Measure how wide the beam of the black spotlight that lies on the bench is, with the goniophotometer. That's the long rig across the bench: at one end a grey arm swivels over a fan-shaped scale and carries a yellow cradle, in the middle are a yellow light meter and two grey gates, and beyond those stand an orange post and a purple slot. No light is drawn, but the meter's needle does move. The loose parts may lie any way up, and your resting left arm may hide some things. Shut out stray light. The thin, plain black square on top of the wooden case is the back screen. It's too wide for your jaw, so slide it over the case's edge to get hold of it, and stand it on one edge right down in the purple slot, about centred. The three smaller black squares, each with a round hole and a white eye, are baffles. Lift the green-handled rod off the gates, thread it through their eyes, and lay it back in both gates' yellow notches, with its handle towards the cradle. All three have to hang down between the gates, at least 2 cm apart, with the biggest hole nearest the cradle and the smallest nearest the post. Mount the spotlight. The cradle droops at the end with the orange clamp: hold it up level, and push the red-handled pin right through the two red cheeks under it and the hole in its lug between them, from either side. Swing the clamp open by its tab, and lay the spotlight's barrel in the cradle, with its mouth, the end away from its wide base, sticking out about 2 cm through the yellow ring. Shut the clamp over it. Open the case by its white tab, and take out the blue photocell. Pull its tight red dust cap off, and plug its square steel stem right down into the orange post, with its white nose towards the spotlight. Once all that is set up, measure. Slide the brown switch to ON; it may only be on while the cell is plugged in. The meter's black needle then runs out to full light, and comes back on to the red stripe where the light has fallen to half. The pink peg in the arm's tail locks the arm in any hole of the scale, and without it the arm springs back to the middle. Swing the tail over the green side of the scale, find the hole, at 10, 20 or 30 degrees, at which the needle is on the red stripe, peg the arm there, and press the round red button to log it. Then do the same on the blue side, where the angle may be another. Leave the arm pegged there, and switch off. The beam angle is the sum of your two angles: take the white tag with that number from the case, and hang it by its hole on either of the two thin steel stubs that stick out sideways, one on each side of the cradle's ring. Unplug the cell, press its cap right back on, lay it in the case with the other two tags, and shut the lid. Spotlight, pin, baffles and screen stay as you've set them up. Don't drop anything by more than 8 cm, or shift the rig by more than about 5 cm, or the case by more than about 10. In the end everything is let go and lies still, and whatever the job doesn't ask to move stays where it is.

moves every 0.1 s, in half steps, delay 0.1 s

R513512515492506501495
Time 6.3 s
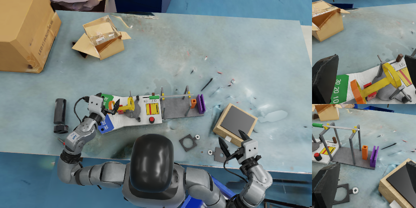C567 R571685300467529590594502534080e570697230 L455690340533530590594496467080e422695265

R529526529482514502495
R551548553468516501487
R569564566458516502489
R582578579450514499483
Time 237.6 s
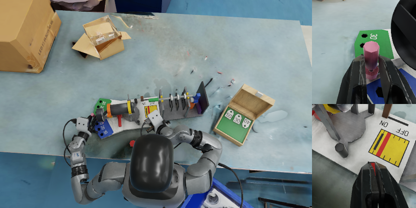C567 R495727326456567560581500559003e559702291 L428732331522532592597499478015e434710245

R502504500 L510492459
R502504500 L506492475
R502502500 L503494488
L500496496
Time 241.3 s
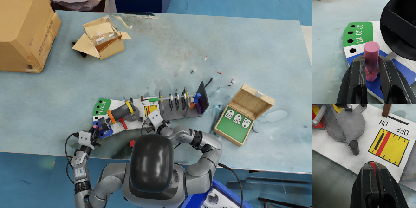C567 R495727326456567560581500559003e559702290 L434730316522530593598499478015e441706231

L525502467
L516502480
L509502491
L504502498
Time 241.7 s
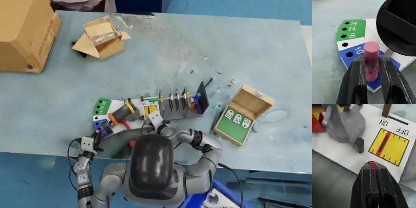C567 R495727326456567560581500559003e559702290 L436730313521530593598500478015e444705227

L504504498
L502504498
L502504498
L502504496
L502504498
L502504498
L502504498
L502504498
L502504498
L502504498
L504510496498500500490
L504516496
L502520496
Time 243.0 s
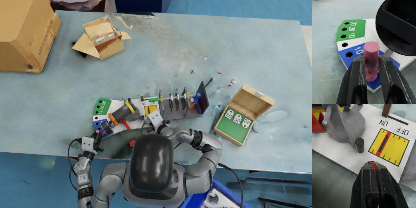C567 R495727326456567560581500559003e559702290 L437731313521530593598500478015e444705227

L502522498
L500524498
L500526498
L500520498
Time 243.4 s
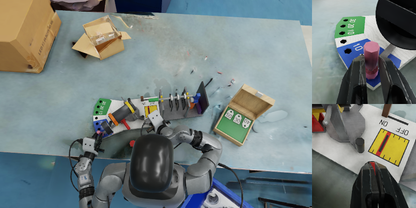C567 R495727326456567560581500559003e559702290 L437733312521529593597500478015e445706228

L500514498
L500508498
L500508498
L500508498
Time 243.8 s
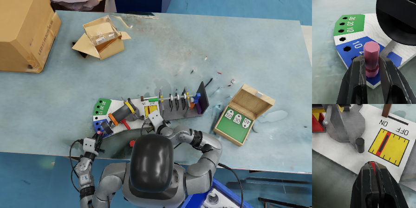C567 R495727326456567560581500559003e559702290 L437735312521530593597500478015e445707228

L500506498
L500506498
L500506498
L500506498
L500506498
L500506498
L500506498
L500506498
L500504498
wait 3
R502514498 L498502498498500500514
R504526498 L498502498498502502512
R504530498 L500502500498502502509
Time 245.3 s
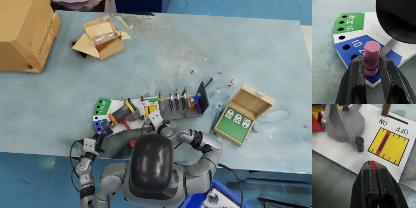C567 R496729326456567560581500559003e560703290 L437735312521531593597500478021e445707228

R502526502 L500496502
R500524502 L500494502
R500524500 L500494502
R500524498 L500494502
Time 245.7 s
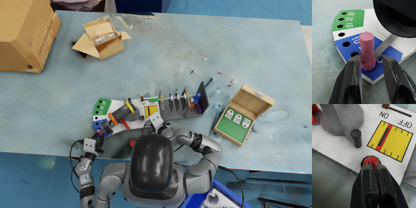C567 R496733326456566561581500559003e560705287 L437736312522532592597500477025e445706228

R500526498 L500494504
R502524496 L500494502
R503522492 L500494502
R505522489495498494500 L500494502
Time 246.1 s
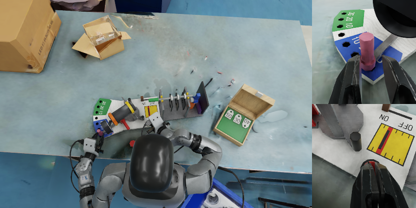C567 R495734327455564563581500558003e560706287 L437736312522532592597500477025e445706228

R505522487495500494500 L500494502
R507522487493500495500 L500494502
R507522487493498495500 L500494502
R507522487493498493500 L500494502
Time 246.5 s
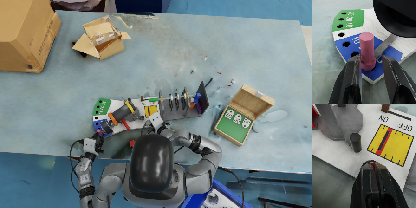C567 R495734328455563563582500558003e560706286 L437736312522532592597500477025e445706228

R507522487493498493500 L500494502
R507522487493498493500 L500496502
R507520487493498495500
R505520487493498495500
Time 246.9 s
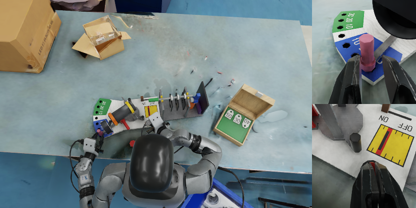C567 R495734328455563563582500558003e560705287 L437735312522532592597501477025e445706227

R507520487493498495500
R507522487493498493500
R507502487493498493500 L496492482
R507482487493498493500 L492486463
R514464481489492495500 L490464457510500495500
R518452478490488499500 L492446463519500492500
R541452470490484501507 L496408484541502484506
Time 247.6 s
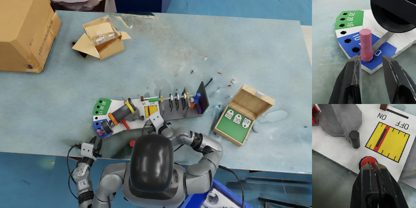C567 R499729326457568560580499560003e563702287 L435731305523528593597499477025e447703224

R559458464490482503507 L502378500556504479506
R583470466492494503511 L508364525562506476507
R596476473496508500507 L514362543560506478505
R611492487500528498510 L522384566547506483507
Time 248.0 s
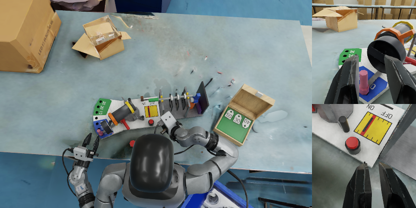C567 R515725321458572555579500561016e574693279 L437709308528491596596496472031e447705226

R621500505506542497508 L526402580535506489505
R633506522512558497511 L534432599516508498507
R638504533520566496507 L539454609505508506506
R640494539522572498509 L539482617488506517507
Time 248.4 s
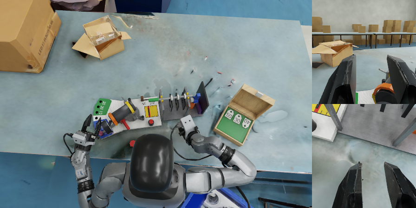C567 R538729320479573566594497533029e582686264 L442693325532474591594499466039e439709238

R648488540522576498506 L537500619478502526505
R652478540516580500505 L533526619461496538500
R656476537511582505500 L529542618450490545500
R654484534497578512500 L526550606440488550500
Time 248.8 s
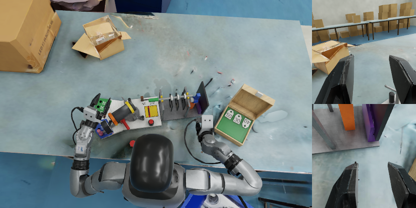C567 R563727327513566574599496487036e583683257 L451692346538497592592515463042e428704259

R652496532485574515500 L521554594436488548500
R631508530475558516500 L522558578432492549506
R613522521469546517500e487550555 L523556568430496549506
R585530508469530515500 L525560556428502549508
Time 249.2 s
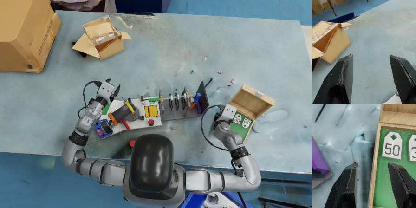C567 R585728334530575559588502452036e583685262 L460695362534537587585528455046e427689284

R571518503475522508500 L527568548427506551506
R544510496484512504500 L519578534431508555507
R519510492492506503500 L514578525435508556505
R507506493e492524503 L511594507439510554505
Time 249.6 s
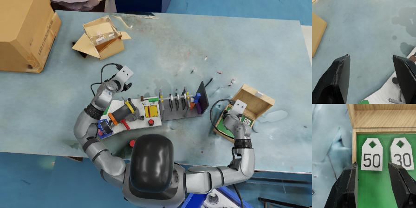C567 R594730335532582548583500444036e581689269 L471707368527577558569527433053e441678303

R504498498e490528503 L508586499447512553500
R512490499 L501580494458510546500
R518486496 L509562493467512537500
R510494499 L498538498481506528500
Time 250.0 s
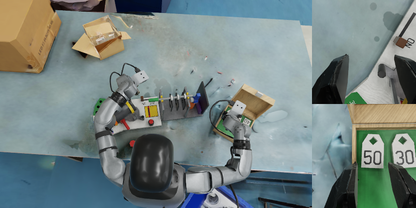C567 R593731334531582548583501445036e579692269 L477726364510596526554517417054e458676311

R508496499e493516507 L486516505490500523500
R506496499e493516507 L487494511501498514500
R506492499 L483482516507496509500
R512486501 L484476518509496505500
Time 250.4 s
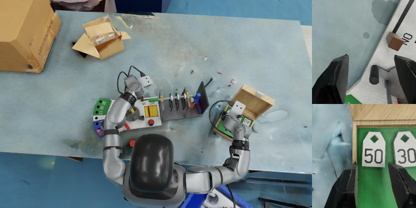C567 R593732334530583547583501445036e579694269 L478731362504598519551514415054e465678312

R508490501 L488476517509496505500
R506492501 L490476517509498505500
R506492501 L488476517509496507500
R506492501 L490476517509498507500
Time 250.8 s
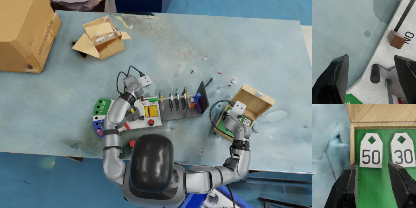C567 R593731334531583547583501444036e579694269 L478731362504598518551514415054e465678312

R506492501 L490476517509498505500
R506492501 L490474517509498505500
R506492501 L489474515509496505500
R506492501 L487474515509496505500
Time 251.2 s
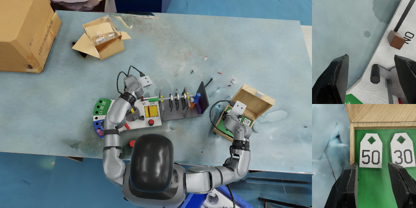C567 R593731334531583547583500444036e579694269 L477731362503598518550514415054e465678312

R506492501 L490474517509496505500
R504494502 L490474517509498505500
R502494502 L492474517509498505500
R502496502 L490474517509498505500
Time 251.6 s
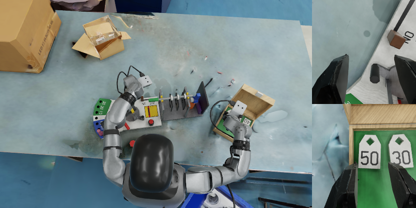C567 R594731334532582547583500444036e579694269 L477731362504598518551514415054e465678312

L490474517511496505500
L490474517511496505500
L490474517509496505500
L494476517508498503500
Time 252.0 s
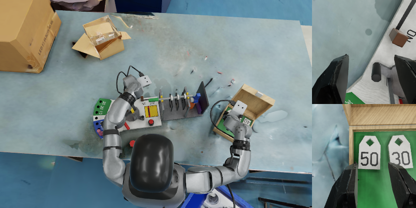C567 R594730334532582547583500444036e579694269 L477731362503598519551515415054e465678312

L494476517509498505500
L492474517509498505500
L490474517509496505500
L490474517509498505500
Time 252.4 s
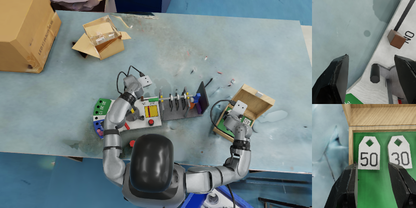C567 R594730334532582547583500444036e579694269 L477731362503598518551514415054e465678312

L490474517511498505500
L492474517511498505500
L492474517509496505500
L494476517509496505500
